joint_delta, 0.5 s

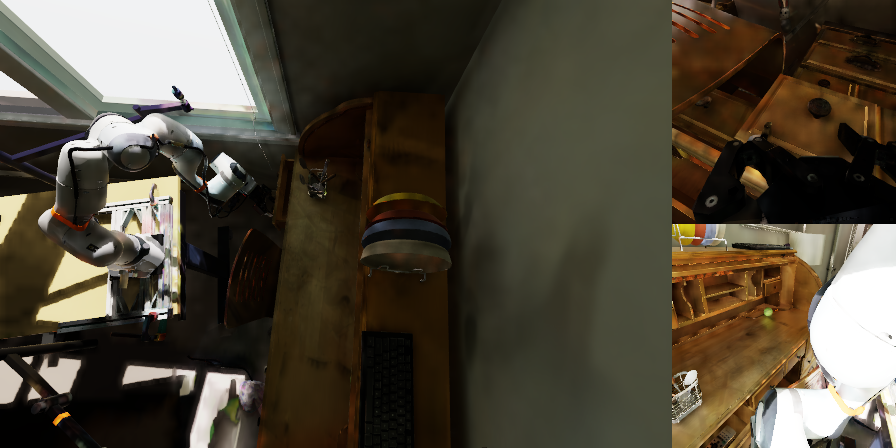R joints 53 50 -23 -120 -79 156 118, 504 181 -80, 49 -45 -75, 18 89 -41, 82. Camera 739 -320 1270, 3 28 -96, 99 -13 0

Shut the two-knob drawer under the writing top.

R441553499612521487417499
